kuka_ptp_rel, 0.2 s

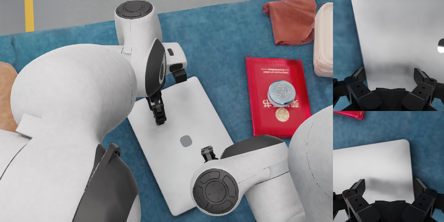R joints 2 5 16 -164 -85 164 137, 291 -130 27, 22 -18 -96, -96 -18 -19, 85. L joints -29 32 4 -115 -15 135 22, 491 -9 23, -23 -6 -97, -96 -15 24, 85. Camera 148 17 905, 35 -6 -94, -16 -99 0

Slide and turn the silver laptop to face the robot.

R: PTP_REL {A1 -3.26, A2 2.62, A3 -2.92, A4 2.79, A5 -8.37, A6 6.54, A7 -2.40}
L: PTP_REL {A1 1.44, A2 -1.62, A3 0.72, A4 -3.13, A5 -2.63, A6 1.79, A7 -2.16}
